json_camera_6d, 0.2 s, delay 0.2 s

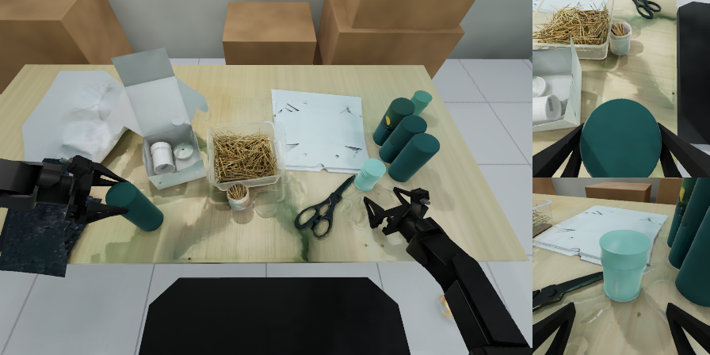R 309 50 631, -30 -63 72, 95 -27 17, 90. L -315 43 520, 74 19 64, 22 84 -50, 65. Base. Camera 612, 1 -50 -86
{"right": {"position": [0.309, 0.050, 0.631], "rotation": [-0.087, -0.730, -0.678, 0.949, -0.268, 0.167], "gripper": 0.090}, "left": {"position": [-0.315, 0.043, 0.520], "rotation": [0.632, -0.510, -0.583, 0.217, 0.839, -0.498], "gripper": 0.065}, "base": [0.000, 0.000, 0.000]}

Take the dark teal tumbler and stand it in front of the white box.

{"right": {"position": [0.309, 0.050, 0.631], "rotation": [-0.087, -0.730, -0.678, 0.949, -0.268, 0.167], "gripper": 0.090}, "left": {"position": [-0.316, 0.043, 0.520], "rotation": [0.632, -0.510, -0.583, 0.217, 0.839, -0.498], "gripper": 0.056}, "base": [0.000, 0.000, 0.000]}
